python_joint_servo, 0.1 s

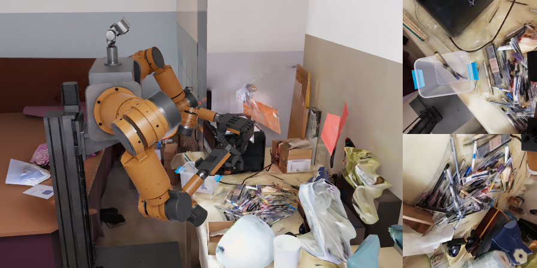R joints 118 -100 -117 -36 26 -68 -41, 416 -69 211, 67 17 -72, -74 20 -64, 31, tips -98 -79 144, -91 -109 149, -66 -124 145, -37 -90 43, -19 -109 34. L joints -115 -81 -41 96 -139 46 -67, 454 52 237, -15 -15 -98, 99 4 -15, 0, tips -102 87 135, -85 96 133, -43 75 96, -37 90 42, -18 109 36. Camera 32 -1706 984, 13 93 -34, 99 -14 0
right.servo_j([2.055, -1.740, -2.049, -0.630, 0.456, -1.181, -0.724])
right.gripper.move(0.031)
right.move_thumb(-0.098, -0.079, 0.144)
right.move_index(-0.091, -0.109, 0.149)
right.move_middle(-0.066, -0.124, 0.145)
right.move_ring(-0.037, -0.090, 0.043)
right.move_little(-0.019, -0.109, 0.034)
left.servo_j([-2.000, -1.419, -0.713, 1.668, -2.422, 0.799, -1.165])
left.gripper.move(0.000)
left.move_thumb(-0.102, 0.087, 0.135)
left.move_index(-0.085, 0.096, 0.133)
left.move_middle(-0.043, 0.075, 0.096)
left.move_ring(-0.037, 0.090, 0.042)
left.move_little(-0.018, 0.109, 0.036)

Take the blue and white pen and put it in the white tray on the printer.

right.servo_j([2.047, -1.737, -2.049, -0.639, 0.457, -1.178, -0.725])
right.gripper.move(0.030)
right.move_index(-0.092, -0.110, 0.150)
left.move_ring(-0.037, 0.091, 0.042)
